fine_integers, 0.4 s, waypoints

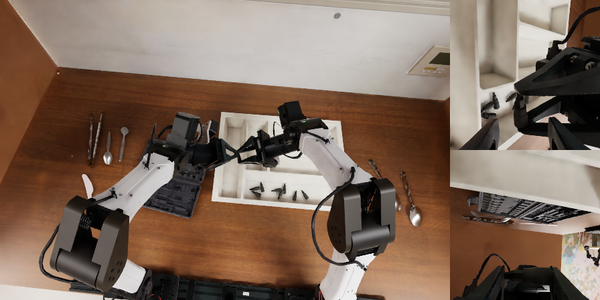R 375 5 136, -13 82 -56, -97 -21 -10, 34. L 366 35 150, 25 -79 -56, 5 -56 82, 36. Camera 58 35 845, 43 3 -90, 10 -99 2
37485,472,13594,-18416,14035,8848,3356,36639,3505,15029,21627,2026,2491,3599

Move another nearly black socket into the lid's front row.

37492,456,13792,-18438,13989,8767,2787,36954,2532,14011,21651,1972,2064,3573
